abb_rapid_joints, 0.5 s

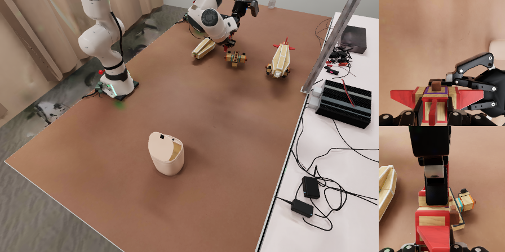R joints 2 12 30 -125 61 144 -108, 484 -112 211, 0 71 -70, 100 0 -1, 32. L joints -12 30 -40 -104 -36 156 -12, 488 -70 256, 1 -72 -70, 0 -70 72, 31. Camera 861 -1146 848, -33 52 -78, 87 50 -3
T_ROB_R: MoveAbsJ [2.3,12.5,30.0,-124.5,60.9,143.8,-107.7], vmax, fine, tool0;
T_ROB_R: g_MoveTo 31.6;
T_ROB_L: MoveAbsJ [-12.2,30.0,-39.9,-104.3,-35.8,156.4,-12.0], vmax, fine, tool0;
T_ROB_L: g_MoveTo 31.4;

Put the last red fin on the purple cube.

T_ROB_R: MoveAbsJ [2.5,12.1,29.9,-125.5,61.5,143.7,-107.4], vmax, fine, tool0;
T_ROB_R: g_MoveTo 0.0;
T_ROB_L: MoveAbsJ [-12.0,29.4,-40.1,-105.3,-36.4,156.5,-12.5], vmax, fine, tool0;
T_ROB_L: g_MoveTo 0.3;
